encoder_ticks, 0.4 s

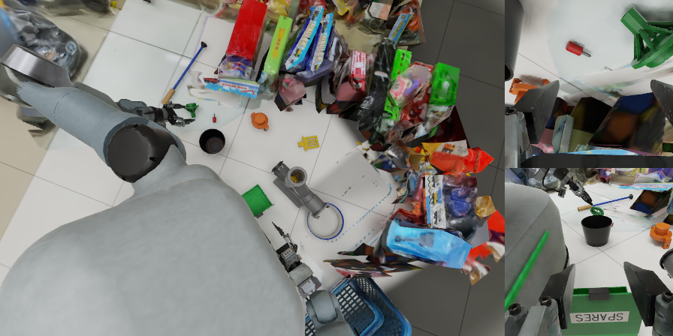R joints -22 22 -82 105 23 36 -17, 128 -51 251, -6 95 -31, 100 7 0, 44. L joints 136 -31 -26 -81 108 32 -12, 86 534 103, 68 -3 -73, -8 99 -12, 78. Camera 109 29 1191, 8 14 -99, 86 -51 0
1796,2294,1113,3245,2312,2460,1860,44,3591,1691,1747,1122,3277,2417,1909,78

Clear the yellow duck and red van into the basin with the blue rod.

1796,2294,1113,3245,2312,2460,1860,44,3569,1627,1701,1175,3270,2369,1893,80
